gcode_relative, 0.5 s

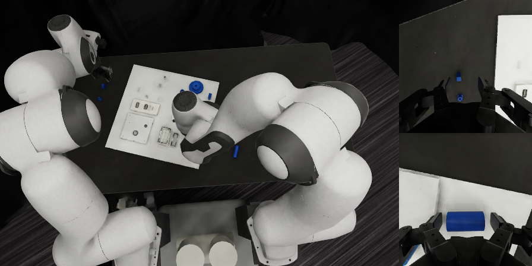R 340 21 28, -2 -2 -100, -99 12 2, 78. L 606 360 84, 1 -3 -100, -34 -94 3, 46. Camera 20 7 1091, 30 -2 -95, -9 -100 -1

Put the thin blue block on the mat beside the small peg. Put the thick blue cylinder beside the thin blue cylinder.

T1 G91 G1 X-0.4 Y0.3 Z0.3 A0.0 B-0.1 C-0.1 S34.6
T2 G91 G1 X-10.9 Y-27.3 Z16.5 A-8.2 B-7.0 C-11.9 S45.6
